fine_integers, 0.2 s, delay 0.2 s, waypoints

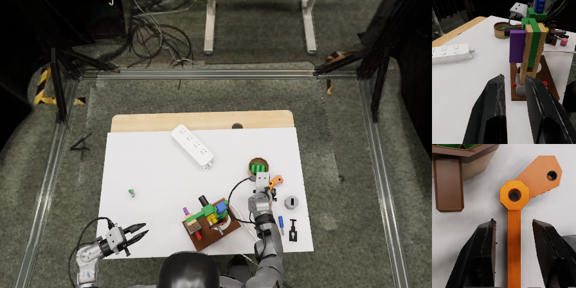R 346 -248 40, 45 -40 -80, -15 -92 37, 31. L 192 186 219, 47 -85 -25, -88 -48 0, 17. Camera 65 -42 1196, 38 0 -92, -3 -100 -1
34573,-24830,3982,26483,-749,6806,3130,19195,18583,21873,17963,-10632,13925,1674

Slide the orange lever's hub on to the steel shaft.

34432,-25083,3650,26441,-663,6708,0,19251,18668,21916,17902,-10589,13972,1562
